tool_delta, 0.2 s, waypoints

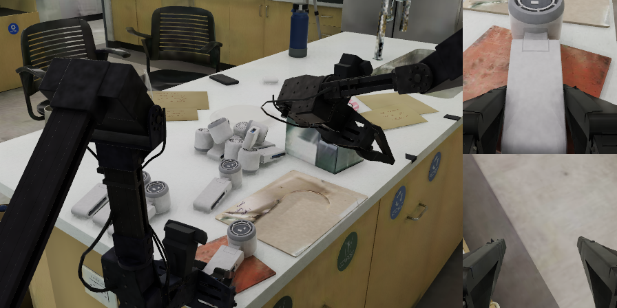R 267 384 824, 80 55 22, 35 -13 -93, 62. L -22 556 705, 47 28 84, 87 0 -49, 44. Camera 577, 0 42 91, 100 0 0

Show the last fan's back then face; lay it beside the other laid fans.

R499499501500500499501 L500505498498500501456
